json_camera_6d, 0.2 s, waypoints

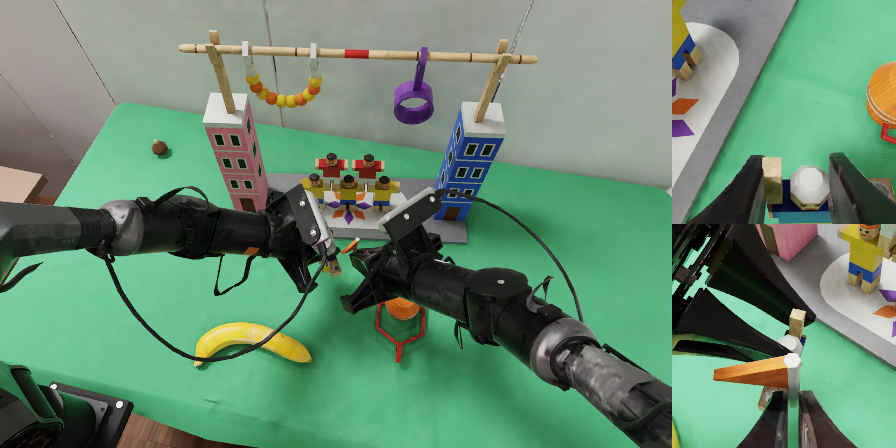R 34 49 625, -57 -15 81, 76 -47 45, 4. L -13 29 677, 72 12 68, 34 80 -50, 26. Camera 724, 0 -51 -86
{"right": {"position": [0.034, 0.049, 0.625], "rotation": [-0.316, -0.869, -0.380, 0.759, -0.472, 0.448], "gripper": 0.004}, "left": {"position": [-0.013, 0.029, 0.677], "rotation": [0.606, -0.593, -0.531, 0.341, 0.796, -0.500], "gripper": 0.026}}

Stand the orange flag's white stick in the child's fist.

{"right": {"position": [0.035, 0.049, 0.625], "rotation": [-0.324, -0.865, -0.382, 0.761, -0.478, 0.439], "gripper": 0.000}, "left": {"position": [-0.002, 0.026, 0.681], "rotation": [0.595, -0.593, -0.543, 0.315, 0.793, -0.521], "gripper": 0.000}}
